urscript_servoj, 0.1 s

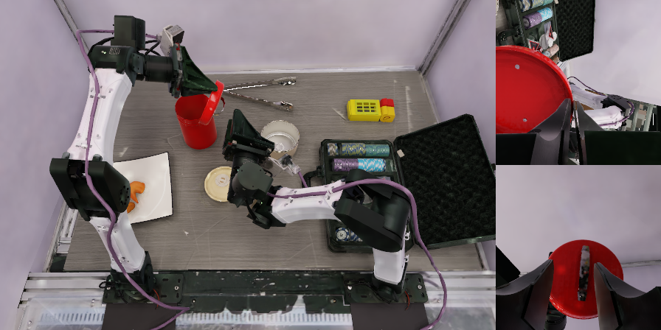R joints 66 109 61 65 73 93, 330 57 275, 99 -13 8, 12 33 -94, 40. L joints -5 107 116 -60 63 -35, 376 112 347, 21 -91 -35, -4 -37 93, 3. Camera -178 8 943, 50 3 -86, 0 -100 -3
servoj([1.1452, 1.8998, 1.0681, 1.1328, 1.2663, 1.6267]) # right
rq_move(139) # right
servoj([-0.0870, 1.8687, 2.0294, -1.0533, 1.0980, -0.6149]) # left
rq_move(246) # left

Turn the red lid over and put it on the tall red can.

servoj([1.1519, 1.9220, 1.0952, 1.1162, 1.2590, 1.6440]) # right
rq_move(136) # right
servoj([-0.0992, 1.8680, 2.0350, -1.0502, 1.0891, -0.6182]) # left
rq_move(255) # left
